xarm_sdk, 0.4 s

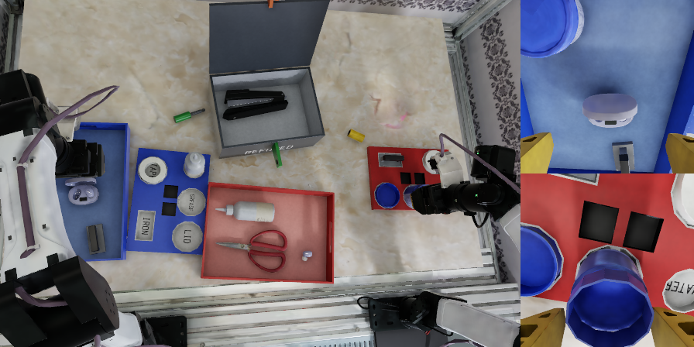R 261 -358 69, 17 0 -98, 17 -98 3, 54. L 329 416 111, 0 1 -100, 3 -100 -1, 72. Camera 153 202 860, 20 -19 -96, -5 -98 19
right.set_servo_cartesian([260.8, -358.5, 68.5, 178.4, -9.9, 10.3])
right.set_gripper_position(493)
left.set_servo_cartesian([329.4, 416.0, 111.1, -179.6, -0.1, 2.0])
left.set_gripper_position(655)

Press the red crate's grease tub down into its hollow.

right.set_servo_cartesian([253.4, -357.2, 58.3, 179.2, -4.1, 9.8])
right.set_gripper_position(309)
left.set_servo_cartesian([329.3, 415.9, 111.2, -179.5, 0.0, 2.0])
